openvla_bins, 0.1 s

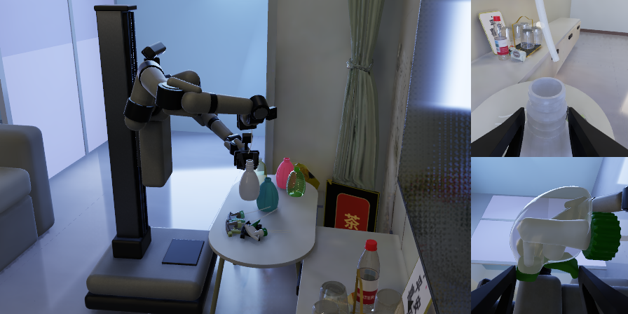R 23 -178 1750, -23 -35 91, 4 93 37, 55. L 55 41 1841, 12 43 -89, -99 3 -12, 39. Camera 876, 0 -94 -34

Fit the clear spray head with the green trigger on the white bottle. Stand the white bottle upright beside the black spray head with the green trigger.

128 128 128 128 128 128 114 128 128 128 128 128 128 52
